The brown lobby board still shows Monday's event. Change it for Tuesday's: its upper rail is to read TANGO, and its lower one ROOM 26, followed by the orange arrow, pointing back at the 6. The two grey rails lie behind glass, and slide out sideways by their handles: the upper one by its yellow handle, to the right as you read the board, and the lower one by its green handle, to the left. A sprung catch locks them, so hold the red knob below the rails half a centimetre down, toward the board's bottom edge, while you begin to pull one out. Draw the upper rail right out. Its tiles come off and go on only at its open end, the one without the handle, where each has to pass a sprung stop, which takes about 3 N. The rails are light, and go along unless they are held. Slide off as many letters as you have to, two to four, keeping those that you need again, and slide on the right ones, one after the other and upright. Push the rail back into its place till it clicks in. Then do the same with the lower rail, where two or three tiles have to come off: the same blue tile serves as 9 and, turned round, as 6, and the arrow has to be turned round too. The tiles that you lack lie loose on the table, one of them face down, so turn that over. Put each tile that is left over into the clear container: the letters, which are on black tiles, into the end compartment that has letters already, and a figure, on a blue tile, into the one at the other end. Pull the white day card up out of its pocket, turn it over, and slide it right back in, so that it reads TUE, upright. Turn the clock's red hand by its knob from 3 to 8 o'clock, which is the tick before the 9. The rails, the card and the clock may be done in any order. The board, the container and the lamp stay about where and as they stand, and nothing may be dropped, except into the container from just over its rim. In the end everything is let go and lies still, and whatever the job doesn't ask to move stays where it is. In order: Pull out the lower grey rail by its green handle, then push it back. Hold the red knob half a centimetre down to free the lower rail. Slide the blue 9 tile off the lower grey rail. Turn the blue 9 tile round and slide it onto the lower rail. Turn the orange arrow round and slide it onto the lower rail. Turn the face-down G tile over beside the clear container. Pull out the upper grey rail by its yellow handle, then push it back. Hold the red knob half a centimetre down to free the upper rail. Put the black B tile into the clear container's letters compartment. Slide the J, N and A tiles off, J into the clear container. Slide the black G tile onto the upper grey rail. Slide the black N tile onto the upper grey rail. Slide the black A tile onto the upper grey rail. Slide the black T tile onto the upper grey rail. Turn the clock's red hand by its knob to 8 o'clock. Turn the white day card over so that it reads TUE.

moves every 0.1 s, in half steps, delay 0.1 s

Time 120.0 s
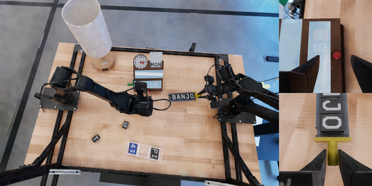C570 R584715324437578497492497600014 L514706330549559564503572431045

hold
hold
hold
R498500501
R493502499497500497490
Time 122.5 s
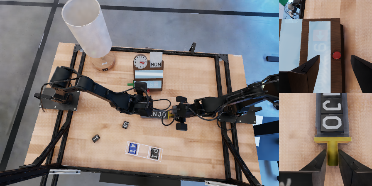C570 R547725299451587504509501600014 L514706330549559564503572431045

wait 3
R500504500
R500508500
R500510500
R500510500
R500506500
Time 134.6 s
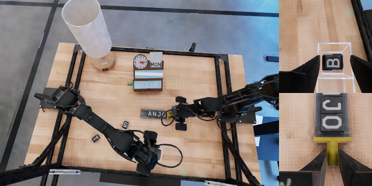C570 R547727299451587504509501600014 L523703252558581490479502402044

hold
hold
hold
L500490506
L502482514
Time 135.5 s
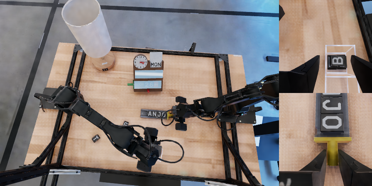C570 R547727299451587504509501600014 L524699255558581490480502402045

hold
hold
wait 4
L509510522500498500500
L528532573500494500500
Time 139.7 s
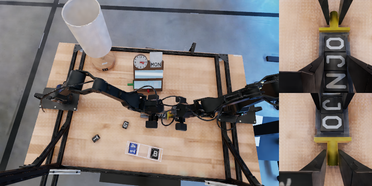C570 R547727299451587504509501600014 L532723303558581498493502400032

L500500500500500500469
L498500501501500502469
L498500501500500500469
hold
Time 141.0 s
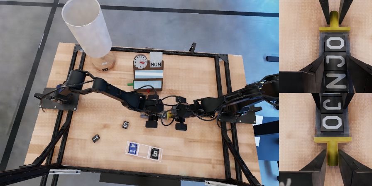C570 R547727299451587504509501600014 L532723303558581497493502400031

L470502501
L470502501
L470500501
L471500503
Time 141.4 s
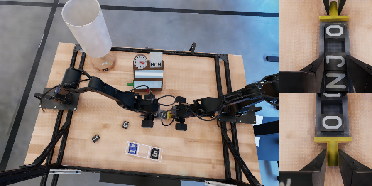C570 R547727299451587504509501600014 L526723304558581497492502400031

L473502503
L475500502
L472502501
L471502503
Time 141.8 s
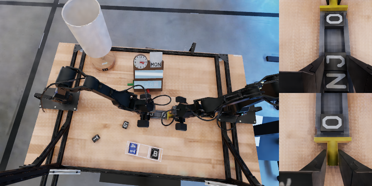C570 R547727299451587504509501600014 L521723304558581497492502400031

L471500503
L469500504
L468502502
L475500502
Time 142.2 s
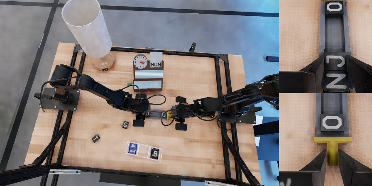C570 R547727299451587504509501600014 L515723305558581497492502400031

L474502500
L473502503
L471502503
L471500503
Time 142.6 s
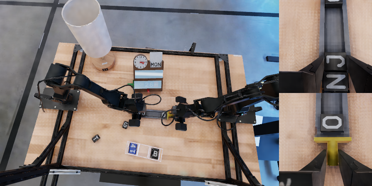C570 R547727299451587504509501600014 L510723305559581497492502400031

L470502501
L471500503
L475500502
L475500502
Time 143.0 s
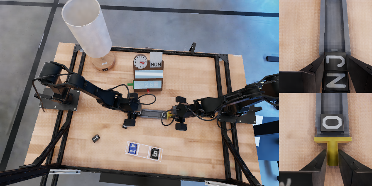C570 R547727299451587504509501600014 L504724306558581497492502400031

L472500501
L470500501501500502490
L482500503
L496496502
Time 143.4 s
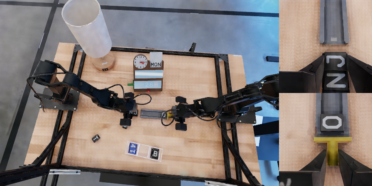C570 R547727299451587504509501600014 L498724306558581497492502400031

L504494500
L506482500
L506474500
L504476498
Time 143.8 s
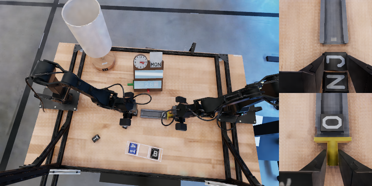C570 R547727299451587504509501600014 L499722306558582498492502400031

L505476496
L506474493
L507470491
L504472490
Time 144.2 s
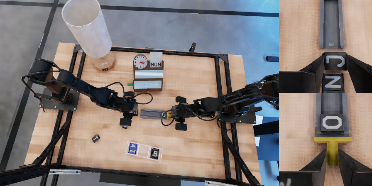C570 R547727299451587504509501600014 L499717305558582498492503400031

L505470491
L505470491
L505476491
L503476492
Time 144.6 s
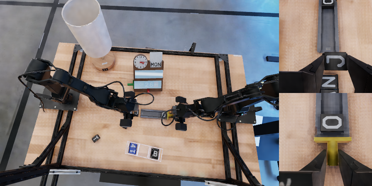C570 R547727299451587504509501600014 L500711303558582498492503400031

L502474490
L504472490
L505472491
L505470491
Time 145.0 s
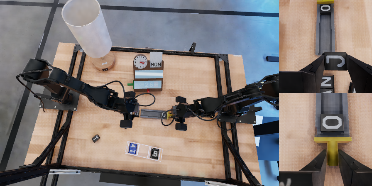C570 R547727299451587504509501600014 L501706301558582498492503400031

L504470490
L505476491
L502486495
L502494499
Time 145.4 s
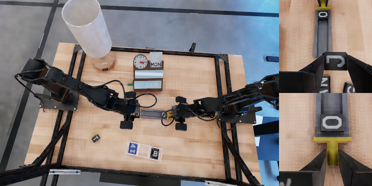C570 R547727299451587504509501600014 L502701299558582498492503400031

hold
hold
L514498481498502496490
L553492435499506487490
L587492375499512477490
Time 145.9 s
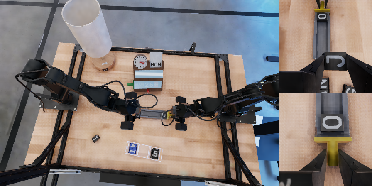C570 R547727299451587504509501600014 L504701297559581497491503400031

L600496322498514468490
L584504301495514467490
L555508319493512473490
L527508376493508483490
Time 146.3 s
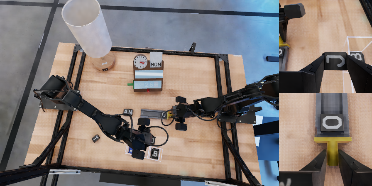C570 R547727299451587504509501600014 L521701262573567489482503402031

L509506449497504493490
L505502491
L502500504
hold
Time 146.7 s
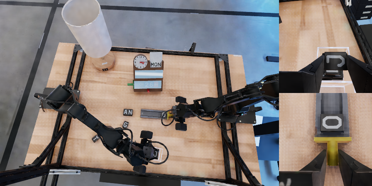C570 R547727299451587504509501600014 L523703251576563485480502402031

hold
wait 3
L500502500500500500515
L500502500500500500515
L500498500500500500513
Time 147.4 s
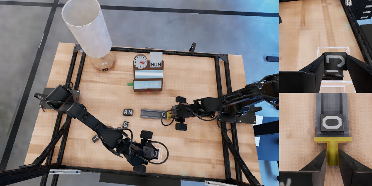C570 R547727299451587504509501600014 L523703251576563485480502402043

L500500500
hold
hold
hold
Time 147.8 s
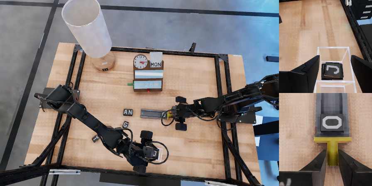C570 R547727299451587504509501600014 L523703251576563485480502402045

L497490503
L494478507
L491472510
L490472508
L490474508
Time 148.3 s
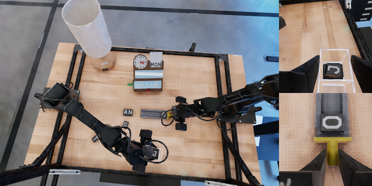C570 R547727299451587504509501600014 L522698252577563485480502402045

L493482505
L493482505
L492478508
L490472508
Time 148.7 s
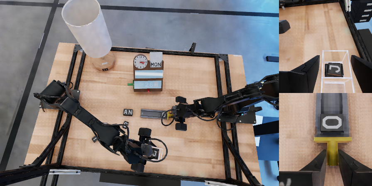C570 R547727299451587504509501600014 L521694254576563486480502402045

L490472508
L490472506
L493480505
L497492503
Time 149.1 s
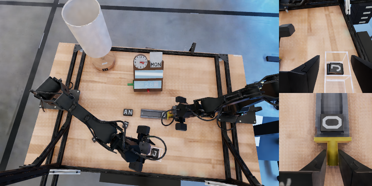C570 R547727299451587504509501600014 L519688255577563485480502402045

L501500502
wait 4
L489518515505502507500
L462560555514506524500
L422610604522512549500
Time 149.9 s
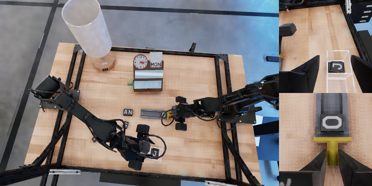C570 R547727299451587504509501600014 L518690258574566486479504402045

L380634634525516565500
L354626634520516570500
L357598609511512563500
L397558566504506542500
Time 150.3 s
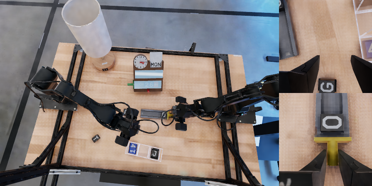C570 R547727299451587504509501600014 L494714283539592492467506406045

L456522525501502517500
L491502504
hold
hold
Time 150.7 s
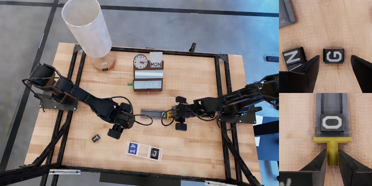C570 R547727299451587504509501600014 L485718288527596492465502406045

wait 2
L500514500
L503538501
L502546499
L500526500
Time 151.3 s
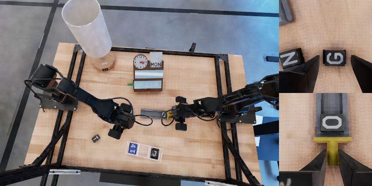C570 R547727299451587504509501600014 L485724289527596492465502406045

L500506500
hold
hold
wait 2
L500500500500500500460
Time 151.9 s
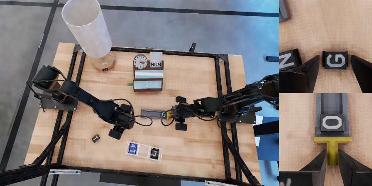C570 R547727299451587504509501600014 L485725289527596492465502406045

L500500500500500500460
L500500500500500500468
L500500500500500500469
L500500500500500500469
L500500500500500500469
L500488500
L500476500
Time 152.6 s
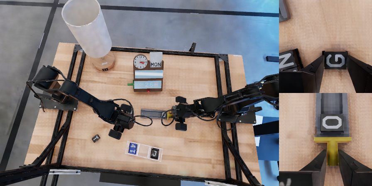C570 R547727299451587504509501600014 L485724289527596492465502406031

L503468501
L501476502
L500488500
hold
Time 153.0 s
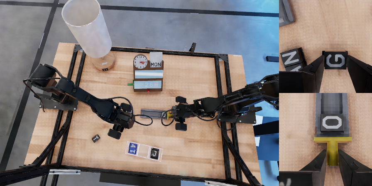C570 R547727299451587504509501600014 L485720289527596492465502406031

hold
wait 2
L531494517500486500490
L582486551499462498490
L595484562499456498490
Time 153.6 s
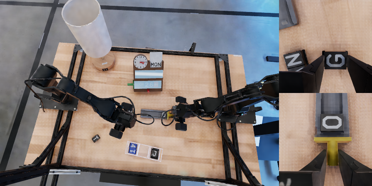C570 R547727299451587504509501600014 L489719291527596494471502404031

L553490539500474500490
L512500508
hold
hold
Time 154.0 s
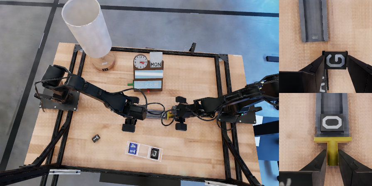C570 R547727299451587504509501600014 L498718298528596499487503401031

hold
L507510517500498500490
L518530549499492498490
L520538559500488500490
L510522535500492500490
